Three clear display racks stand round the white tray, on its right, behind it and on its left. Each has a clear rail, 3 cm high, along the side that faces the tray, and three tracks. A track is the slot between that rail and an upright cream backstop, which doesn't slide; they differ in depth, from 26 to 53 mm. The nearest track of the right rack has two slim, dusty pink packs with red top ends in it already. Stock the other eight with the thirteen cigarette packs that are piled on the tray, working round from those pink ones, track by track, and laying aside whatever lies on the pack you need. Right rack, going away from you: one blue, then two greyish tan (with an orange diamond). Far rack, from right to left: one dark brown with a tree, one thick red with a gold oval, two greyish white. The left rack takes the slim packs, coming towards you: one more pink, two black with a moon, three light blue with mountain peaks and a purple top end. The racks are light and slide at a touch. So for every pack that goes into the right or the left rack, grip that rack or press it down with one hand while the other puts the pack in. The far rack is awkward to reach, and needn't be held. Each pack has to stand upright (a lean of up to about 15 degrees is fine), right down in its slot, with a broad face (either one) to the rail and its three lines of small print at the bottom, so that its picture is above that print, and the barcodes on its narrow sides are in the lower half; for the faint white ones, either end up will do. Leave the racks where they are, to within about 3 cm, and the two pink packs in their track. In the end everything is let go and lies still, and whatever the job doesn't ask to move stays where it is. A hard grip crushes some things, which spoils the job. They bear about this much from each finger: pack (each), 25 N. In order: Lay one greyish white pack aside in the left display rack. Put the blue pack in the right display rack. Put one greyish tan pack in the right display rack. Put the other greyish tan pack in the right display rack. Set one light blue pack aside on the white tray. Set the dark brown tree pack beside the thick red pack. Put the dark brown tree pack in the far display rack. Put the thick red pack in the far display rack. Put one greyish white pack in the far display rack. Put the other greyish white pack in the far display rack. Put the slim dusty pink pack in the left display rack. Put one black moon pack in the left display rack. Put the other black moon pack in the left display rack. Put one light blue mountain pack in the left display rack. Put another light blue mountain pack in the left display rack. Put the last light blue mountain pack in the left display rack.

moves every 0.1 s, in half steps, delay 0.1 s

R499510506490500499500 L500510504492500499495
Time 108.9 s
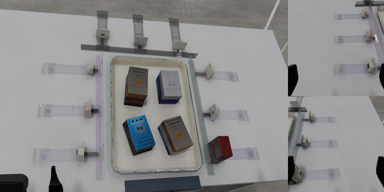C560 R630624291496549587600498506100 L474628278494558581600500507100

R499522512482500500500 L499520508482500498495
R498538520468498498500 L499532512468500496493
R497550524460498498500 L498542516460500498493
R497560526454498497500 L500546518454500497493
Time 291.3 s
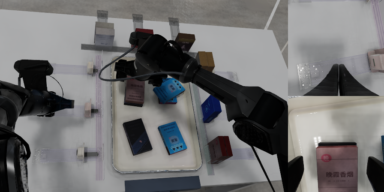C560 R535670354497595531600503498077 L479668331529585545595471492000

R504514504498500498500
R505528509498498498500
R505532509
R505530509
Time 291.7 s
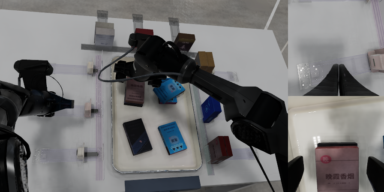C560 R536672354498595530600502498077 L479668331529585545595471492000

R503520506
R503512506
R505508507500498500495
R505506507500498500495
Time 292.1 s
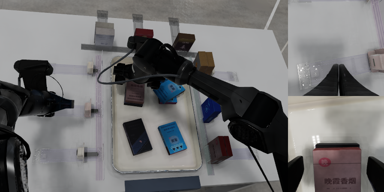C560 R535675354499595530600502499076 L479668331529585545595471492000

R505506507500498500493
R506506505500500500493
R504504502500500500493
R502502502500500500493
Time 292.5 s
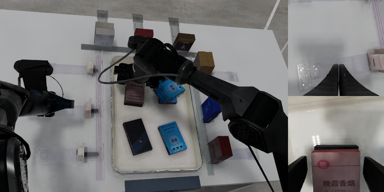C560 R536675355499595530600502499067 L479668331529585545595471492000

R500500502500500500493
R500500500500500500493
R500500500500500500493
R500498500500500500493
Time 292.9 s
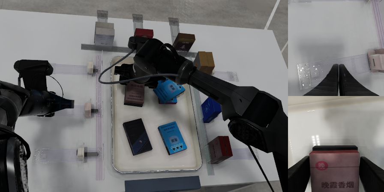C560 R536675355499595530600502499057 L479668331529585545595471492000

R500498500500500500493
R500498500500500500493
hold
hold
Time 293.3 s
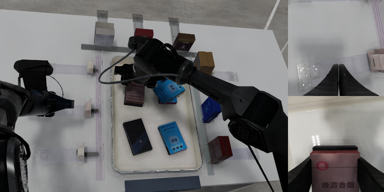C560 R536675355499595530600502499049 L479668331529585545595471492000

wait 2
R500476498502498502495 L502506500
R500452496504496504506 L502514500
R511442475504484504500 L500524500
R521440454504472504500 L498532500
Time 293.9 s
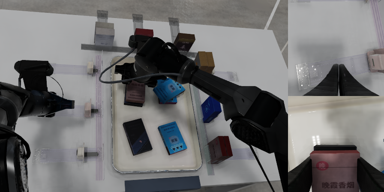C560 R537673355498595530600502501049 L480668331530584545595470492000

R531460437502464504500 L498534500
R532478427500460502500 L496530502
R524488434500466502500 L496524502
R524494432500466502500 L498520500
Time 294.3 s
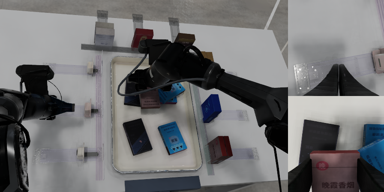C560 R544667347493595530598502519049 L479672331530584545595470492000

R530496429500466502500 L498520500
R532498429500468502500 L496520500
R534500427500468502500 L496518500
R537502426500468504500 L496516500
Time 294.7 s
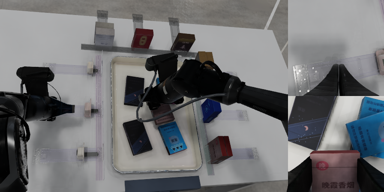C560 R551667336489596527593501537049 L479674331530584545595470492000

R536504428500468504500 L498516498
R522502448500476504500 L498514498
R517510458500480504500 L498514496
R514516463500484504500 L498512496
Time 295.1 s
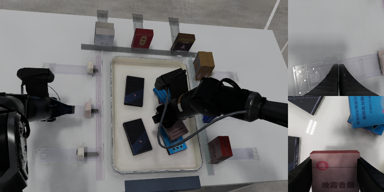C560 R557668327485596524586501551049 L479675331530584546595470492000

R514518463500486502500 L499512494
R510516467500488502500 L498512496
R507512473500490504500 L496512496
R502510482502492504500 L497514494
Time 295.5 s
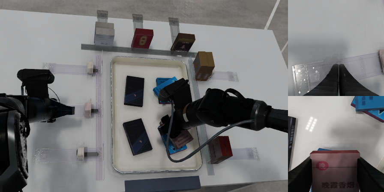C560 R561671322484596523582500557049 L479676331530584546595470492000

R497512488 L497514494
R495512491 L499514494
R495514493 L497512494
R497518494 L497512494
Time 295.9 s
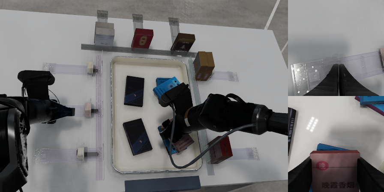C560 R561673321482596523580501560049 L480677330530584546595470492000

R497518494 L497512494
R497514494 L497512494
R497508494 L496510496
R497506494 L496508496
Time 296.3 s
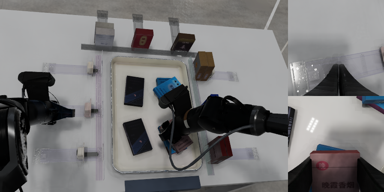C560 R561674321481596523580501560049 L480678330530584546595470492000

R497506494 L496508498
R498504496 L496508498
L496506498
L496506498
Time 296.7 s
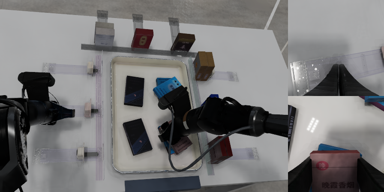C560 R561675320481596523580502560049 L480678330530584545595471492000

L496506498
L496506498
L498506498
L498504498
L498504498
L500504498
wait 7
R500500500498500500529
R500500500498500500529
R500500500500500500518
hold
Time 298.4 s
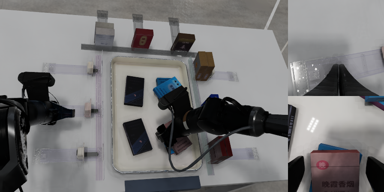C560 R561675320481596523580502560076 L480678330530584545595471492000

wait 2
L500504498
R502482498496502498500
R506464499495502493500
R504466502485502486500
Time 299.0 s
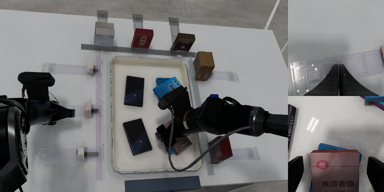C560 R561674320482596522580501560077 L480678330530584545595470492000

R501472506478502479500
R499486508470500477500
R502498504465500474500
R502500498464498478500
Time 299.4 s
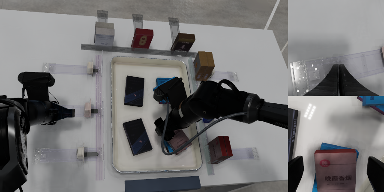C560 R560671321492599511581500559077 L480678330530584545595470492000

R501498494464498482500
R501496494477498489500
R502496496487498494500
R502496498
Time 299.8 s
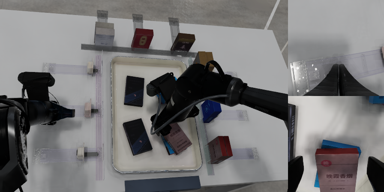C560 R560671321501600495581502559077 L480678330530584545595470492000

R502496500
R502496500
R502496500
hold
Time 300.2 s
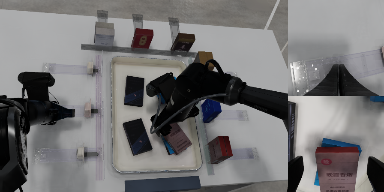C560 R560671321502600493580503559077 L480678330530584545595470492000

hold
hold
hold
hold
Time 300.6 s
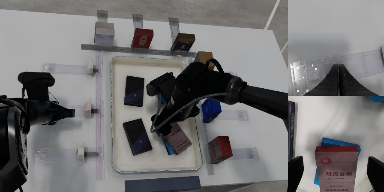C560 R560671321502600493580503559077 L480678330530584545595470492000

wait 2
R504512498
R511526495
R511532493
R507532495
R502522498
R500514500
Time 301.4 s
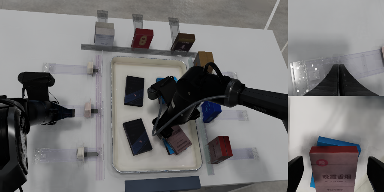C560 R561674320502600492580503559077 L480678330530584545595470492000

R500510498500500500495
R502508498500500500495
R502508498500500500493
R502508498500500500493
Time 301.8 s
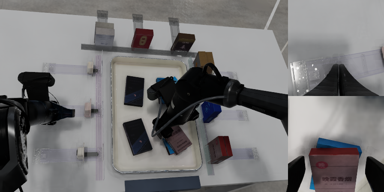C560 R561674320502600492580503559072 L480678330530584545595470492000

R500508498500500500493
R500506498500500500493
R500502500500500500493
R500500500500500500493
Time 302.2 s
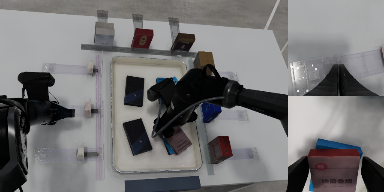C560 R562675319502600492580503559062 L480678330530584545595470492000

R500500500500500500493
R500500500500500500493
R500500500500500500493
R500500500500500500493
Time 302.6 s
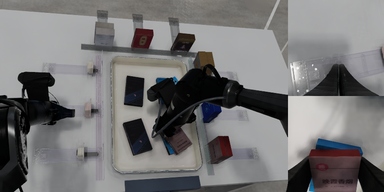C560 R562675319502600492580503559052 L480678330530584545595470492000

R500500500500500500495
hold
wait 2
R497478506504500500495
R497458510506500503506
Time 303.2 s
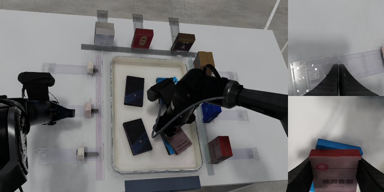C560 R562675319502600492580503559049 L480678330530584545595470492000

R486446531517498510500
R478436550528496517500
R470438569538494520500
R465442581543494525500
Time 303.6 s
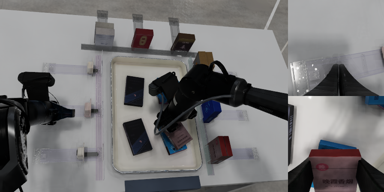C560 R560670323497600499579502561049 L480678330530584545595470492000

R460442586547494527500
R460440588547494527500
R473454561534496520500
R471450561534496520500
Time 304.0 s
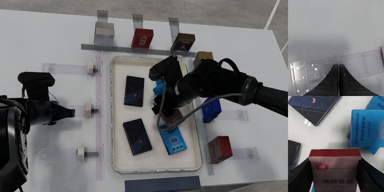C560 R554663335484596521577499564049 L480678330530584545595470492000

R466444567536496522500
R459432578543494527500
R454422583545494529500
R448414585547494531500
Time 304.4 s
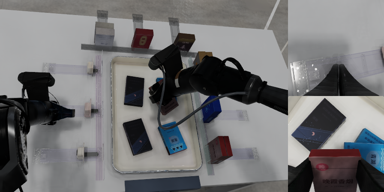C560 R548658345473589536575496566049 L480678330530584545595470492000

R444406584547494531500
R443402580547492533500
R441400578545490533500
R439402574543488533500
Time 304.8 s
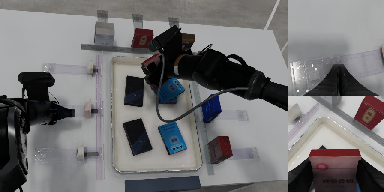C560 R540646358458573554573492568049 L480678330530584545595470492000

R438402569541488533500
R437402561540486535500
R435402557538484535500
R434402551536482534500
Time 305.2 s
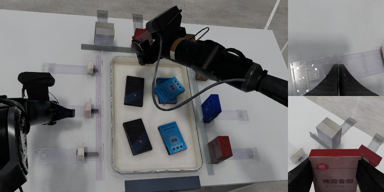C560 R530634369444553564570490571049 L480678330530584545595470492000

R435404545536478534500
R436410535534474534500
R434416529533470532500
R435430519527466529500 L500504498
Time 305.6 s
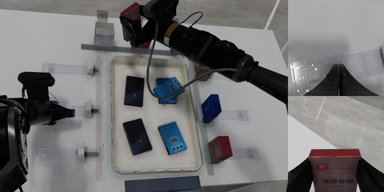C560 R519623377429530564564489576049 L480678330530584545595470492000

R437442509525462527500
R440466497520458522500
R445482490516454518500
R452508482511452513500
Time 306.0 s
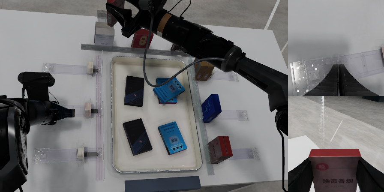C560 R508618380414513550549488586049 L480678330530584545595470492000

R460526477507450509500
R471546471502452504500
R481558468498452502500
R489540473498466500500
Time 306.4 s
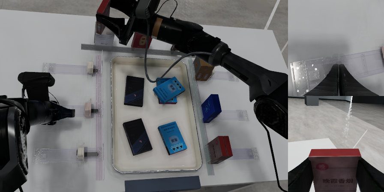C560 R502626377404509526525488596049 L480678330530584545595470492000

R497540473496468500500
R501542474494470497500
R503544474494470497500
R507542477492474497500
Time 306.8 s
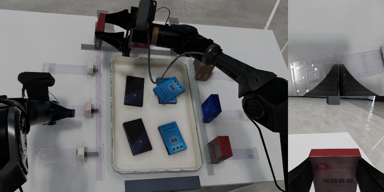C560 R500636372401511508507492599049 L480678330530584545595470492000

R508532479494480497500
R508520483496484498500
R506512487498488500500
R503506490498490500500
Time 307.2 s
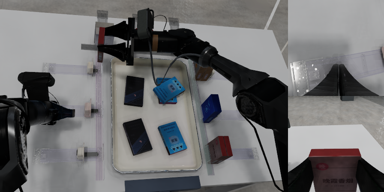C560 R502645369401513497496497600049 L480678330530584545595470492000

R503504492498492500500
R505502494498492500500
R505500494500492500500
R505500494500492500500
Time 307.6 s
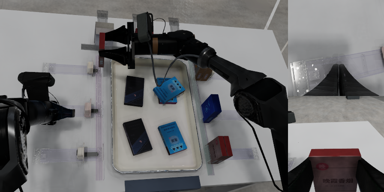C560 R502648367401514492492499600049 L480678330530584545595470492000

R503500494500494500500
R500494496
R500490498
R500486500 L500504498
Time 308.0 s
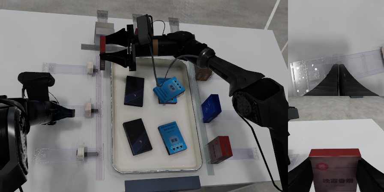C560 R503650367402515489489500599049 L480678330530584545595470492000

R500486500
R500486500 L500504498
R500486500
R500486502
R500488502
R500492502 L500504498
R500496500
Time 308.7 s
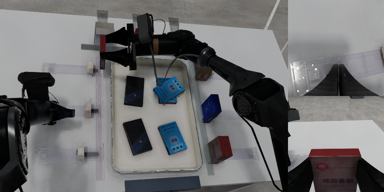C560 R503649367402514489489500599049 L480678330530584545595470492000

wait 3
R498500498499500506500 L499510492
R498504498499498510500 L499518488
R500506498498498514500 L499518488
R500514500498500514500 L500516486
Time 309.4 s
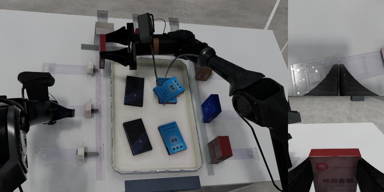C560 R502648366401511488488499599049 L480678331530583547595470491000

R488526501499502510500 L500516484494498499500
R476536499 L500516484494498501500
R476546499 L500516484494500501500
R480544500 L500514484494500501500
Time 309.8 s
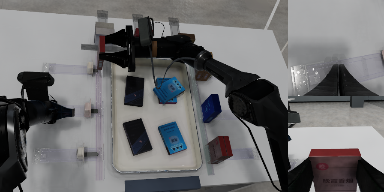C560 R502651367401506488488499599049 L479678331530582548595470491000

R486534500 L500514484492500501500
R494530501 L500516482492500501500
R498526502 L500516482492500501500
R500526502 L500516482494500501500
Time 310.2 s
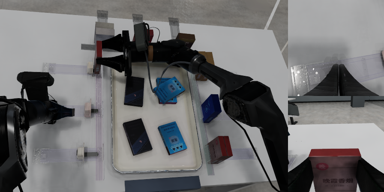C560 R500655366401506488488499599049 L479678331530582548595470492000

R502528502 L500516482494500501500
R502526502 L500516482494500501500
R500528500 L500516484494502501500
R500528498 L500514484494502501500
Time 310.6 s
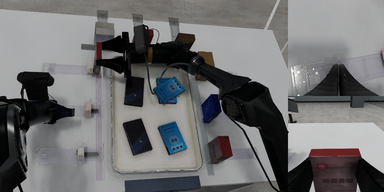C560 R500657367401506488488498599049 L479678331530582548595470492000

R498526498 L500514482492500501500
R498522498 L500516482492500501500
R498518498 L500516482492500501500
R498512498 L500516482494502503500
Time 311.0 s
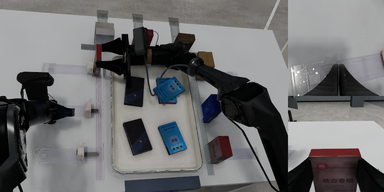C560 R500659366401507488488498599049 L479678331530582548595469492000

R498510498 L500516482492502501500
R498510498 L500516482492502501500
R500510498 L500516482492500501500
R500510498 L500516480494502503500
